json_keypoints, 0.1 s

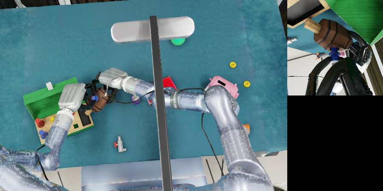R 425 139 72, -43 52 -74, 76 65 1, 62, tips -13 87 129, -24 138 147, -25 78 85, -39 80 71, -56 81 63. L 404 166 116, 7 -85 -53, 96 -8 25, 14, tips 29 95 116, 53 112 138, 40 78 77, 54 79 64, 69 81 54. Camera -60 29 1331, 35 -3 -94, -9 -100 0
{"right": {"points": [477.2, 77.0, 160.8, 393.8, 112.5, 72.1, 456.4, 165.9, 72.8], "thumb": [-12.7, 86.7, 128.8], "index": [-23.9, 137.6, 146.7], "middle": [-24.5, 78.0, 84.7], "ring": [-39.0, 79.9, 70.7], "little": [-56.3, 80.7, 62.9]}, "left": {"points": [396.4, 267.1, 179.3, 420.8, 164.2, 120.2, 387.8, 166.9, 111.6], "thumb": [28.7, 95.5, 115.8], "index": [53.3, 112.4, 138.1], "middle": [40.0, 78.0, 77.0], "ring": [53.9, 78.9, 64.4], "little": [69.1, 81.3, 53.7]}}

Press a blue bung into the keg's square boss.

{"right": {"points": [477.3, 76.7, 160.6, 411.4, 127.2, 72.1, 439.0, 150.7, 72.4], "thumb": [-12.8, 86.6, 128.9], "index": [-23.9, 137.4, 146.7], "middle": [-24.5, 78.0, 84.6]}, "left": {"points": [396.7, 266.1, 173.3, 414.1, 163.7, 112.4, 394.8, 165.3, 107.5], "thumb": [28.7, 95.4, 115.9], "index": [53.3, 112.3, 138.0], "middle": [39.9, 78.1, 76.8]}}
